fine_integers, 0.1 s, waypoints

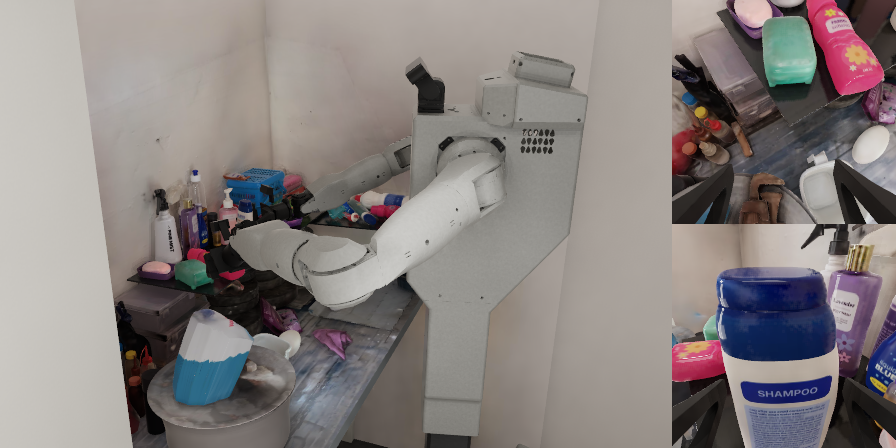R 644 -286 383, 74 67 -9, 67 -74 -1, 84. L 617 89 392, 51 -55 -66, -73 -69 0, 71. Base. Camera 156 1581 1077, 10 -93 -34, -99 -11 0
64367,-28576,38332,-18883,-7195,-17126,8368,61723,8908,39209,23853,-10277,10784,7091,0,0,0

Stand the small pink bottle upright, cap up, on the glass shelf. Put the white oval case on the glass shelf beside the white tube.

64332,-28579,38189,-18873,-7227,-17050,8451,61747,8922,39230,23858,-10275,10796,7194,-1,0,1
